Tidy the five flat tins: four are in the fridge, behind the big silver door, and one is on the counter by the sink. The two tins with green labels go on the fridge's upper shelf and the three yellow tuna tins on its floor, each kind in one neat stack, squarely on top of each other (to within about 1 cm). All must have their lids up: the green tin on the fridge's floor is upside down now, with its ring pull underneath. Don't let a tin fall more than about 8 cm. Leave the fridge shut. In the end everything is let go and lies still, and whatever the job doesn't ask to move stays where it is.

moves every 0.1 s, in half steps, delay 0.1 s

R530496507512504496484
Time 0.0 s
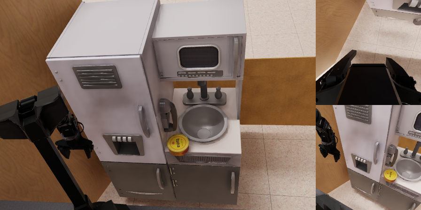C546 R417673369487599505401487501056

R561494514524504494484
R566492512524506494491
R569494511524510492500
R570492511527508491500
R575492511529508492500
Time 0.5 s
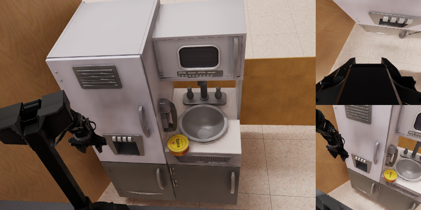C546 R429671372493597525400492502041

R577490512529510492500
R578490510529510492500
R576490509531510490500
R576492507531510490500
R574494506531512490500
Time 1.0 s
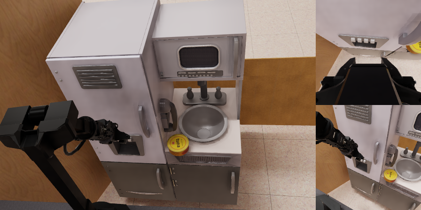C546 R447668376502585552400498507041

R572492508533510491500
R566494507533510493500
R538500501516508497500
R526506503515504499500
R525502514527500495500
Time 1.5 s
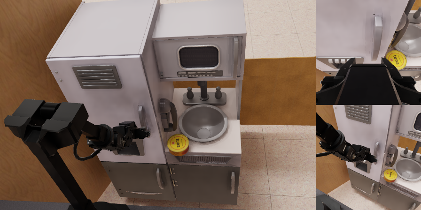C546 R461664380511567574401500515041

R522512515518502498500
R509516516506500500500
R504512518504500500500
R506510519
R503510516
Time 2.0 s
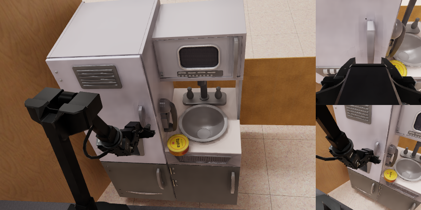C546 R464666383512558581401499515041

R503510514
R503510514
R503510516
R501508515
R499506508
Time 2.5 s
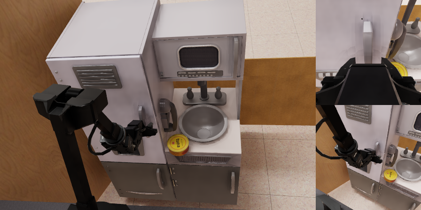C546 R465668386513558581401499516041

R498502506
R498502506
R499502504
R499500504
R499500504
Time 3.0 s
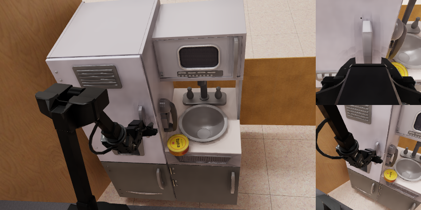C546 R466669387513558581401499516041

R499500504
hold
hold
R500500500500500500460
R499498502500500500460
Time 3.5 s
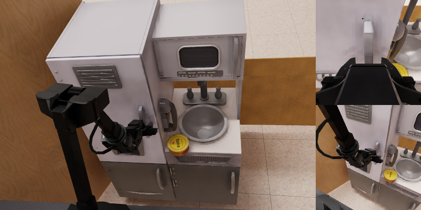C546 R465669387512558581401499516033

R500500500500500500475
R500500500500500500491
R500502500500500500491
R500500500500500500491
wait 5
R490500471500514500491
